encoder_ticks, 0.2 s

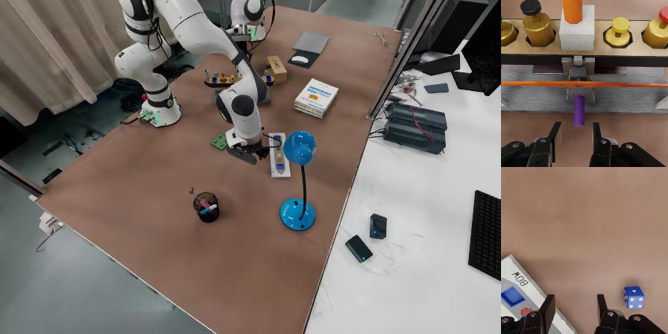R joints -7 23 -5 -117 25 135 61, 576 -592 77, 0 26 -97, -100 0 0, 48. L joints -31 27 -37 -124 101 164 -96, 213 -82 106, 30 -50 -81, -86 -52 0, 36. Camera 856 -1152 849, -28 52 -81, 88 47 -1
1969,2311,1988,713,2328,3586,2740,48,1697,2356,1632,643,3197,3914,951,36

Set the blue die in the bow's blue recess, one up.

1819,2356,2030,753,2498,3408,2523,48,1697,2356,1632,643,3197,3914,951,36
